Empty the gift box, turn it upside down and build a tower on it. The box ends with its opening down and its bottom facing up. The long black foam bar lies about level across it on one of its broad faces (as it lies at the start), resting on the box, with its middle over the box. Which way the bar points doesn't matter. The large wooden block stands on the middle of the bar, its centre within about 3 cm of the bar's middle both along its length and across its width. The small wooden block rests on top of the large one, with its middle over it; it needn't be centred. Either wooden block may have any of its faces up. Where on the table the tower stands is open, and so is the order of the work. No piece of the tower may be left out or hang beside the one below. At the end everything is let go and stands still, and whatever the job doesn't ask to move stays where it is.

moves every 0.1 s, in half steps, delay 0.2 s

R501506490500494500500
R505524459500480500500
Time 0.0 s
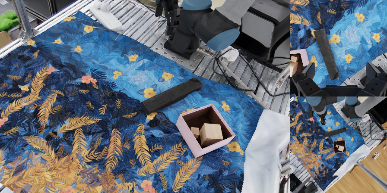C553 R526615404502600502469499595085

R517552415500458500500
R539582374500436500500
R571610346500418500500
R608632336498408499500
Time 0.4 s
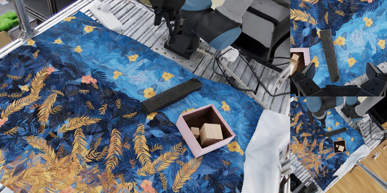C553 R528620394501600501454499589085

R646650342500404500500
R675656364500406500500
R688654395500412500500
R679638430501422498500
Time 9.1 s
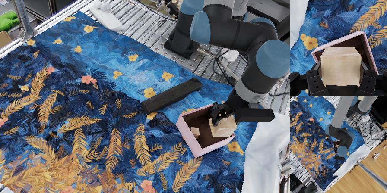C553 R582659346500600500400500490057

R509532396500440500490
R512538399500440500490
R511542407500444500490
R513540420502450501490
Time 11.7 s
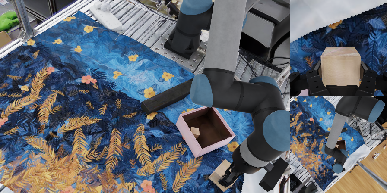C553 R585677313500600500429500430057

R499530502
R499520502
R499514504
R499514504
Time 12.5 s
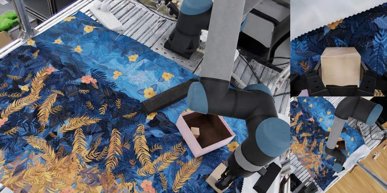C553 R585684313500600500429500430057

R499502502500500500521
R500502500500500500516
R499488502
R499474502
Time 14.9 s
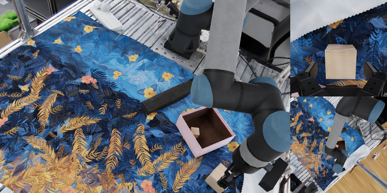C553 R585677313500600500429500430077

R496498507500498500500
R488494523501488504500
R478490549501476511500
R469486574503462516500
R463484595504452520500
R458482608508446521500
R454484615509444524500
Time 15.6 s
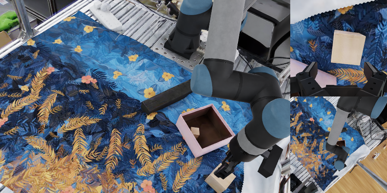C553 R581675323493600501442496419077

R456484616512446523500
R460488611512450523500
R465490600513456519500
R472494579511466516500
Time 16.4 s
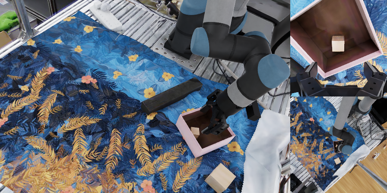C553 R569670355469595502493500400077

R499504502
hold
R499504502
R501504503
R501504503
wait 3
R499510502502500501468
R499518502502500501468
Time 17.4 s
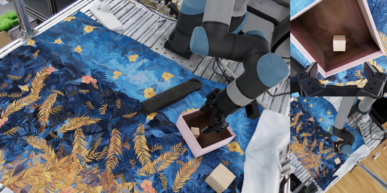C553 R569670356470595502493500400077

R499524504500502500469
R499524504500502500485
R499528502
R500532500
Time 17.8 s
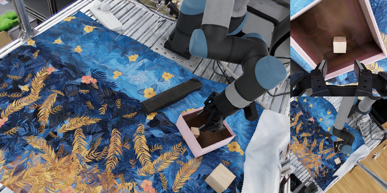C553 R569673356469595502493500400046

R499536502
R499536502
R499536502
R499532502
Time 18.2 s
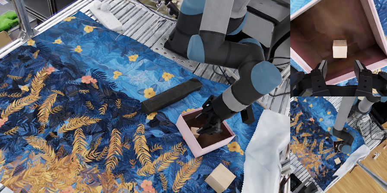C553 R568678356469595502493500400046

R499532502
R499534502
R500536500
R499536502
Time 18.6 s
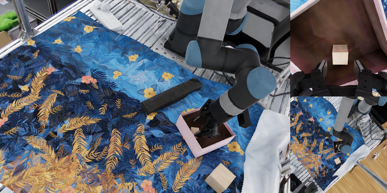C553 R568683356469595502493500400046

R499536502
R499534502
R499520502
R499506502
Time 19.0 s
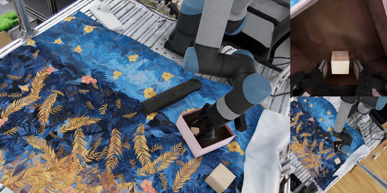C553 R568690356469595502493500400046

R499498502500500500460
R499496502500500500460
R500496500500500500460
R500496500500500500470
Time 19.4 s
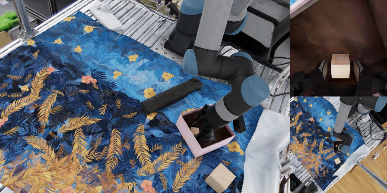C553 R568691356469595502493500400038

R500496500500500500472
R498496499500500500472
R500486500500500500472
R500474500
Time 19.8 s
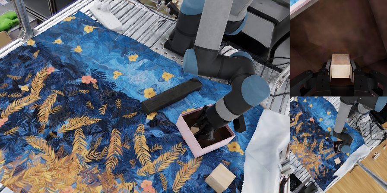C553 R568691356469595503493500400028

R501464498
R499464497
R499464496
R499462497
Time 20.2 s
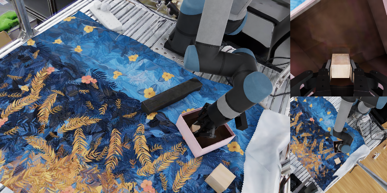C553 R568687357470595503493501400028

R499462496
R499464497
R499464496
R499462496
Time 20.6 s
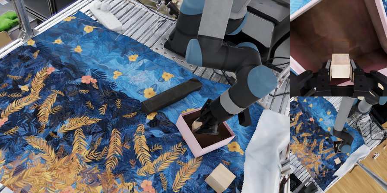C553 R568681357470595503493501400028

R499462496
R499462497
R499462497
R499462496
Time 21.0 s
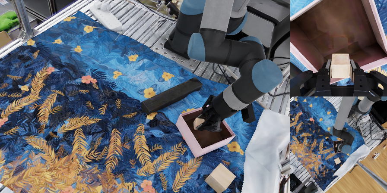C553 R568675357470595503493501400028

R499476496
R499488496
R499496497
R501496498
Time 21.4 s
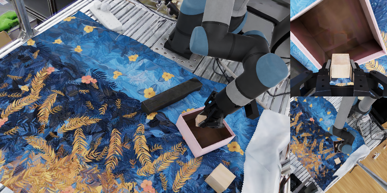C553 R568670357470595503493501400028

R501496498
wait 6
R504498480500492500490
R517498430500476500490
R538498365500454500490
R559504319500438500490
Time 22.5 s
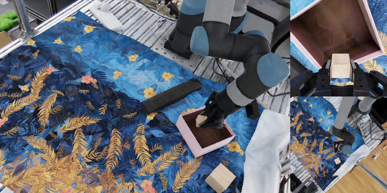C553 R569669354469595502495500400028

R572510311500432500490
R570516336500440500490
R552516391500458500490
R527512450500480500490
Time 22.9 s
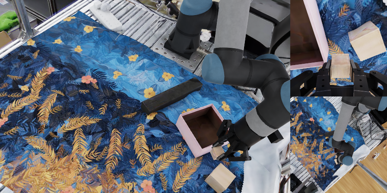C553 R579670324471595490531500405028

R508508488
R502504501
R502504501
hold
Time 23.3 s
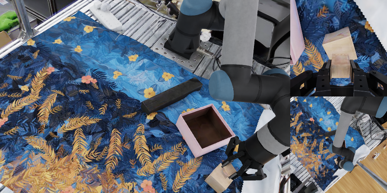C553 R584671314472595486544500410028

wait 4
R502514501
R503522499
R503526499
R502520501
R502520501
R499514502
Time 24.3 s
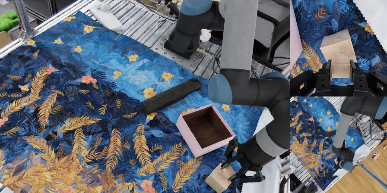C553 R584674314472595486544500410028

R499510502
R499504502502500501519
R499502502500500500519
R499500502500500500519
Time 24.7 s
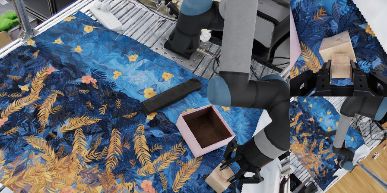C553 R584676314472595486544500410028

R499500502500500500514
R498486499
R498474499
R498464499
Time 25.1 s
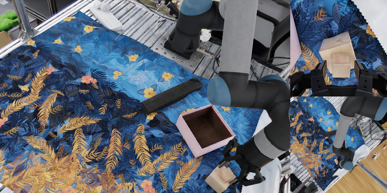C553 R585676314473595487544500410047

R498462499
R498460499
R499468497
R499480497
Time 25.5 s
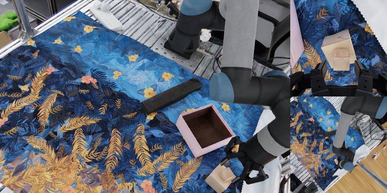C553 R585672314473595487544500410047

R497490497
R498492499
R498492499
R498492499
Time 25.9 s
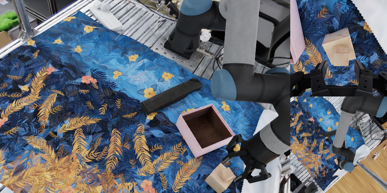C553 R585669314473595487544500410047

R498494499
R498494499
R498496499
R498496499
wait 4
R505504516498502506500
R520514561494502519500
R536520617486502536500
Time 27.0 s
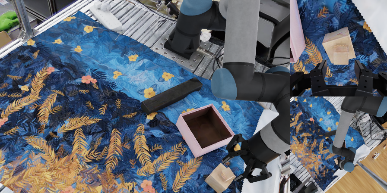C553 R584668314472595487544500410047

R542516655481502546500
R532506653477502545500
R520500614481500532500
R507498557489500513500
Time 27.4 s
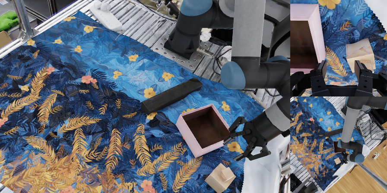C553 R590671334452585479542502409047

R503500516
hold
R501504503
R501504503
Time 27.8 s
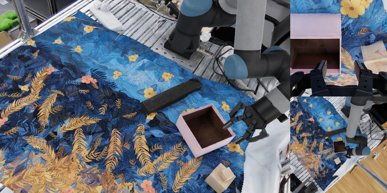C553 R591670345444579474542500409047

R501504503
R501504503
R501504503
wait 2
R500514500500500500488
R498526499500500500488
R496534499502500501489
R496530499
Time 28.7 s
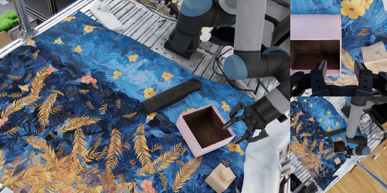C553 R591672345444579474542500409042

R490526497
R487522494
R484520493
R485518493
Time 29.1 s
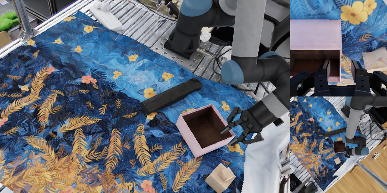C553 R591677344444579474542500409036

R485518495
R487516496
R488516498
R490512497
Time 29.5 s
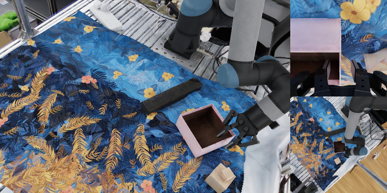C553 R588680343444579474542500409036

R494508500
R496502499
R500498500500500500464
R500496500500500500464
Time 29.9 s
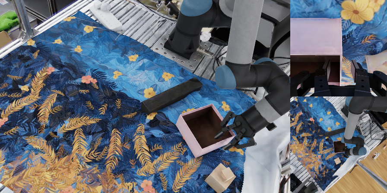C553 R587681343444579474542500409036

R502496501500500500464
R500496500500500500480
hold
hold
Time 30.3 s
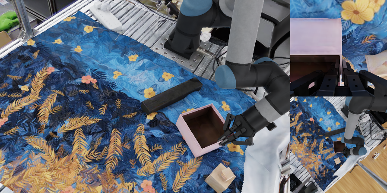C553 R587681343444579474542500409004

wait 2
R498486499503500490497
R496476499509500480497
R494468498511500472497
R497478497508500482497
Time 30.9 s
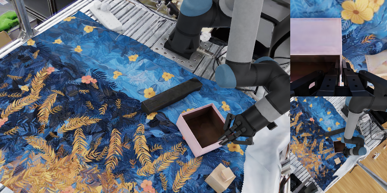C553 R587680343447581475542500409003

R497488497502500492497
R499496496
R499498497
hold
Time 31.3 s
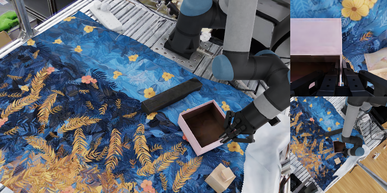C553 R587677343455587479542500409003

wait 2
R499488497507500485497
R497478497514500471497
R495470496519500460497
R495474496517500459497
R495476496517500459497
